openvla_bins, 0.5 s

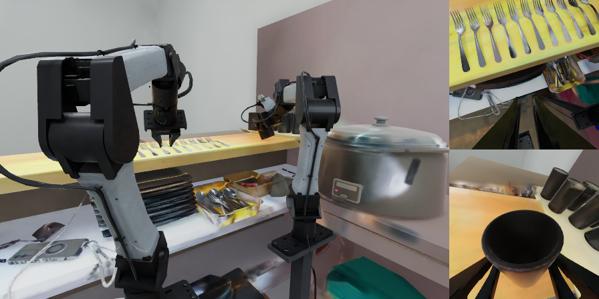R 177 -106 1051, -29 33 90, 86 -33 39, 68. L -164 -20 657, -18 66 73, 95 -6 29, 24. Camera 400, 0 -98 -20

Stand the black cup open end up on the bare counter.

131 138 132 142 144 167 69 128 128 128 128 128 128 64
